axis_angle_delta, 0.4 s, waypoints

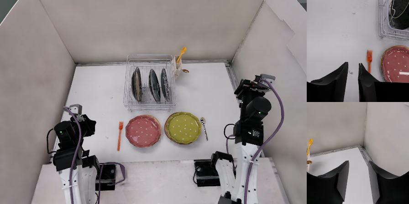R 273 -393 383, 95 -31 8, -31 -95 0, 36. L 195 299 205, 89 -10 -44, 0 -97 22, 18. Camera -163 12 968, 52 -1 -86, -3 -100 -1

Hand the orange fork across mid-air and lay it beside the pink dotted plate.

done
